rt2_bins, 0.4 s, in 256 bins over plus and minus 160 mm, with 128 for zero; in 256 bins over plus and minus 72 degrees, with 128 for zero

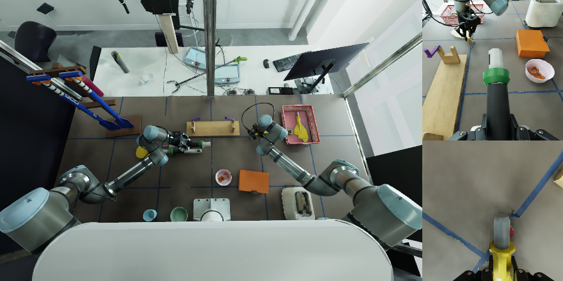R 621 -386 22, 8 -11 -99, 82 57 1, 26. L 480 137 205, -1 -63 -77, -100 3 -1, 37. Camera 152 -4 1276, 32 0 -95, -2 -100 -1

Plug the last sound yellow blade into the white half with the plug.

0 129 128 128 127 128 128 255 128 128 128 128 128 128 255
